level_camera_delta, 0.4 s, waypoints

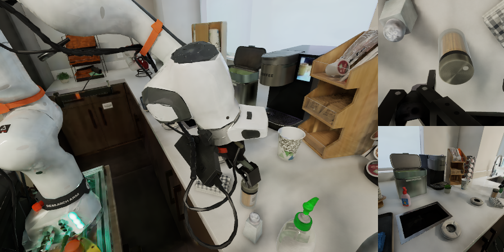R 104 362 359, 30 94 17, -43 -2 90, 73. Camera 484, -4 49 87, 100 9 0

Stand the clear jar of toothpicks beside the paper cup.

R529571506498501499501
